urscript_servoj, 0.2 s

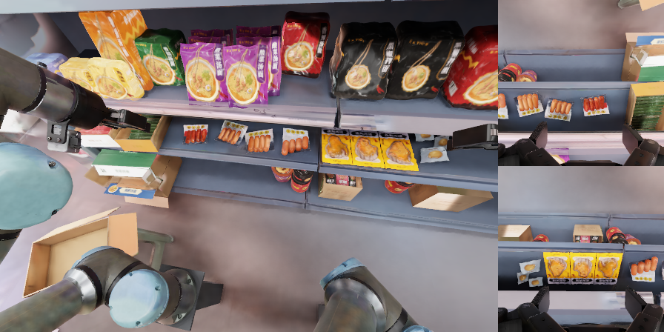R joints 45 -127 111 -95 -71 -41, 368 -363 418, 46 0 -89, 0 100 0, 88. L joints 77 -127 114 -104 -85 -10, 361 382 411, 46 -1 -89, 2 100 0, 88. Camera 71 0 761, 51 16 -85, 17 -98 -9
servoj([0.7803, -2.2205, 1.9396, -1.6534, -1.2448, -0.7155]) # right
rq_move(0) # right
servoj([1.3386, -2.2229, 1.9846, -1.8118, -1.4879, -0.1711]) # left
rq_move(0) # left

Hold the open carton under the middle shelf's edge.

servoj([1.5010, -2.2035, 2.0274, -1.8313, -1.5605, 0.0237]) # left
